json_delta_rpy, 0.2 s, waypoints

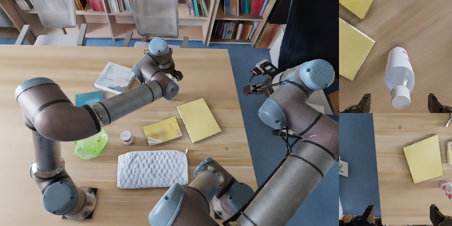R 376 -417 415, 47 2 -88, -2 100 1, 88. L 632 -82 214, 31 -22 -93, 58 82 0, 88. Camera -88 -49 1037, 50 -2 -86, 0 -100 2

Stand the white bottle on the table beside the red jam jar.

{"left": {"position": {"x": -0.1, "y": 0.9, "z": -4.9}, "rotation": {"roll": 0.1, "pitch": 0.1, "yaw": 0.1}}}
